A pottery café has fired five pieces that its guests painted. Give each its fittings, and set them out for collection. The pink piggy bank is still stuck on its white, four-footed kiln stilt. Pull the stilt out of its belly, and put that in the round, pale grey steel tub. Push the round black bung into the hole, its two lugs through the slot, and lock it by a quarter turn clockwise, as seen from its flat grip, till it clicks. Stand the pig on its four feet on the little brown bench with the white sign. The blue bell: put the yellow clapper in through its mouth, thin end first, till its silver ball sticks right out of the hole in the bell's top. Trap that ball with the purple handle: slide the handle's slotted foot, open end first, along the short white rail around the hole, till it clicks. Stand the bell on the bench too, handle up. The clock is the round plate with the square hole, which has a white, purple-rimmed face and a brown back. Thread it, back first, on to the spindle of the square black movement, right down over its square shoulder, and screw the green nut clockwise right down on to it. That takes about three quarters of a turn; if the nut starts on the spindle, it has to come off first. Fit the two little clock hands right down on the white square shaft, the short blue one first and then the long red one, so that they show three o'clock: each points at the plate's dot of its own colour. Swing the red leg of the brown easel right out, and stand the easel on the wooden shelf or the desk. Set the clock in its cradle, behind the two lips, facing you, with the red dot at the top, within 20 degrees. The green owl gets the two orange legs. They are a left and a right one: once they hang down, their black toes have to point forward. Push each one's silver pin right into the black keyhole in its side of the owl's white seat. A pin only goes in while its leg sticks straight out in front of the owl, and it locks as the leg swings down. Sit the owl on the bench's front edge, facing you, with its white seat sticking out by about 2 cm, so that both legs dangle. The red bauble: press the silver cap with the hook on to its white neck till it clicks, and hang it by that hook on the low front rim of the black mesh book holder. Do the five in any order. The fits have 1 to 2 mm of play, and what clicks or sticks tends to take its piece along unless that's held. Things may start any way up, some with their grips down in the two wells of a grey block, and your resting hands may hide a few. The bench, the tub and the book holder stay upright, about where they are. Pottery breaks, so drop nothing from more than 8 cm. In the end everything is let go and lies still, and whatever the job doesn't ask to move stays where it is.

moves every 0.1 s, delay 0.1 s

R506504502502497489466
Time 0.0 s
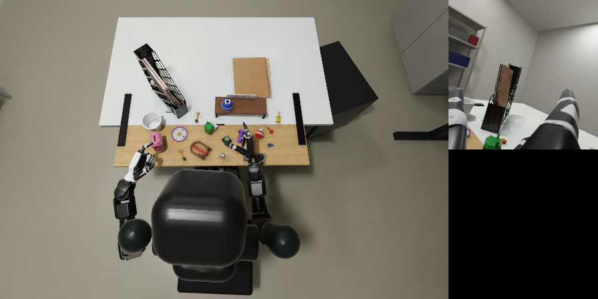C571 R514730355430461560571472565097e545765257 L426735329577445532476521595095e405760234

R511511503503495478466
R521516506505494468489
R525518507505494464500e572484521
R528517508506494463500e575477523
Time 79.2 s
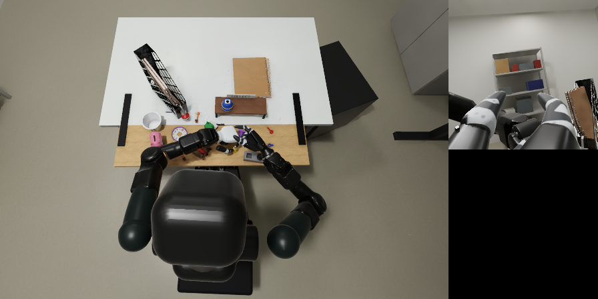C571 R512702341411458519514516598036e594742275 L516769348536587465577495564019e430727319

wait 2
L500500500500500500525
L500500500500500500525
L500500500500500500513
L500500500500500500505
hold
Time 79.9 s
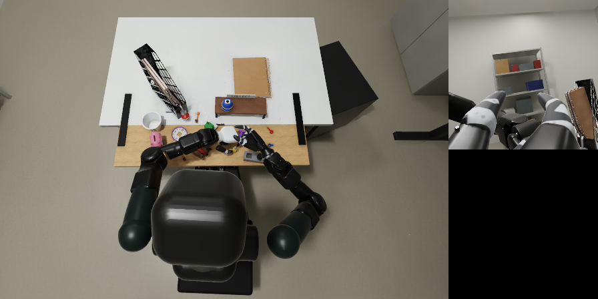C571 R512702341411458519514516598036e594742275 L516769347536587465577495564031e430727319

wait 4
L499478502
L499457505500498499500
L495447525500491493513
L488449545498483489513
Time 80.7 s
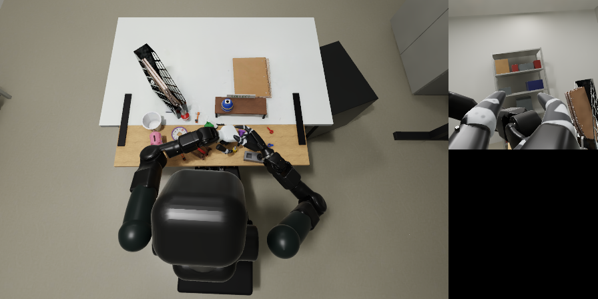C571 R512702341411458519514516598036e594742275 L517759349539585464575493566037e429724321

L481461556496478488508
L479469559495476487500
L480476559494476485500
L482479560494476484500
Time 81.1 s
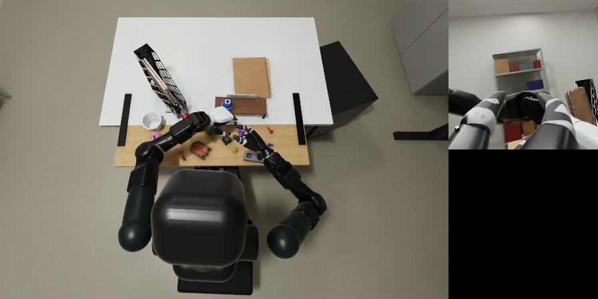C571 R512702341411458519514516598036e594742275 L512747368560575472553488584042e427720322

L482486559493475485500
L484490557493476485500
L488495547494481487500
L491497539495484489500
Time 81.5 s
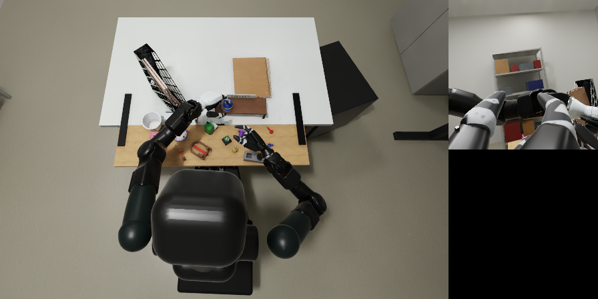C571 R512702341411458519514516598036e594742275 L504743393582557492516490598042e431719323

L495499527497488492500
L498500519498492494500
L501500509499497497500
L501498503
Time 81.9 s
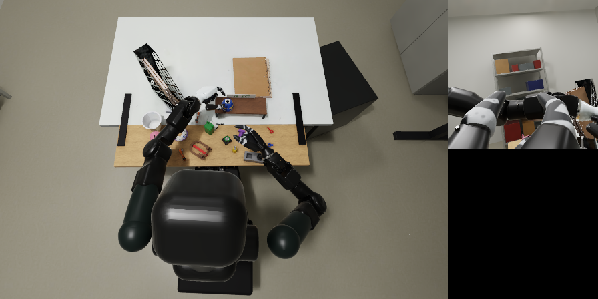C571 R512702341411458519514516598036e594742275 L502744402586551501504493600042e436718324

L502496501
L501496501
L501496501
L501497501
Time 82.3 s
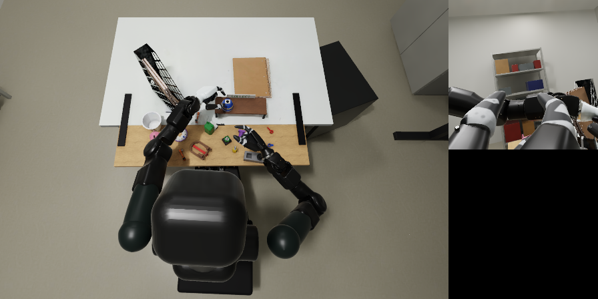C571 R512702341411458519514516598036e594742275 L502744402586551501504492600042e436718324

L501498500
hold
hold
L503505500
L505510499499499500500
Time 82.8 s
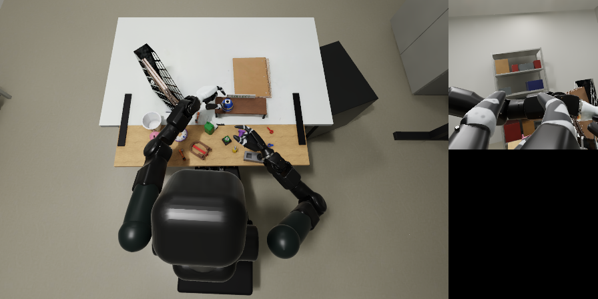C571 R512702341411458519514516598036e594742275 L502743402586550501504492600042e437717324

L507512498
L506511498
L504510499
L504508500
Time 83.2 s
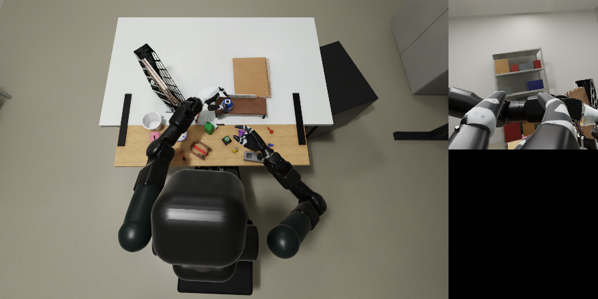C571 R512702341411458519514516598036e594742275 L505746402587549501503493600042e439718324

L505508500501500501500
L504506500
L504505499
L502506500
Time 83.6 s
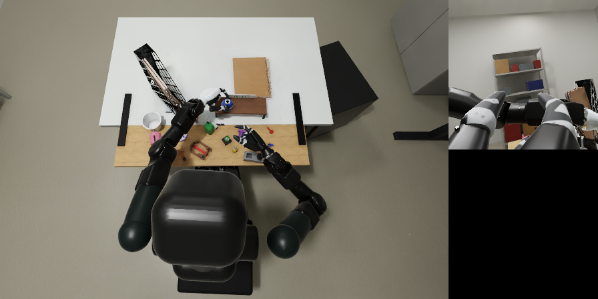C571 R512702341411458519514516598037e594742275 L506748402587549502502492600042e441718324

L501505500
L501502499
hold
hold
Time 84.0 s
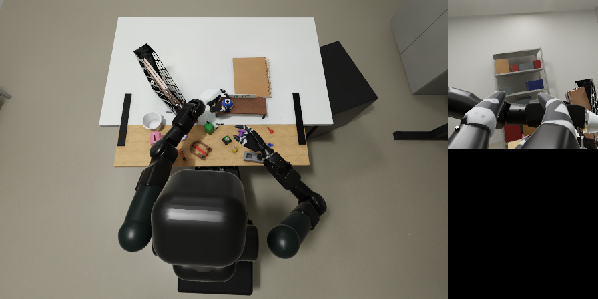C571 R512702341411458519514516598037e594742275 L506749402587549502502493600042e442718323

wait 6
L499503500
L498506500499499501500
L498504500499499501460
L499502500500499500460
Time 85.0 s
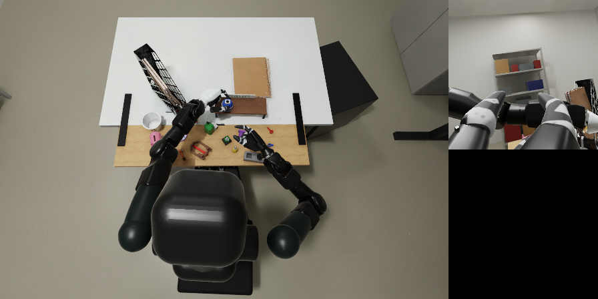C571 R512702341411458519514516598037e594742275 L506750402586550502502492600023e442719323

L500501500500500500483
L499502499500500500485
L499502500499500500485
L499502500499500500485
hold
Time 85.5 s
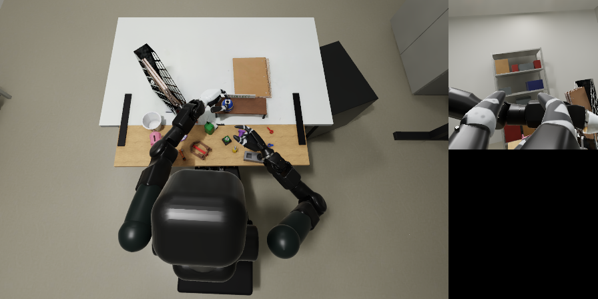C571 R512702341411458519514516598037e594742275 L506750402586550502503492600021e442719323

hold
hold
hold
R499521498503501493533 L497480499500500499490
R498541497506501486533 L494458499500500498490
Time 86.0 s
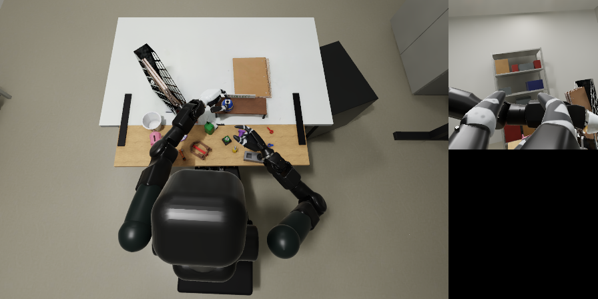C571 R512703341411459519514514598045e595742274 L506749401586551501502493600021e440719323

R499557495507501482516 L479456484502502492490
R500563495507502480505 L464463470503503487490
R499563494507502480500 L455481457502503484490
R499559494507502481500 L453493452500503484490
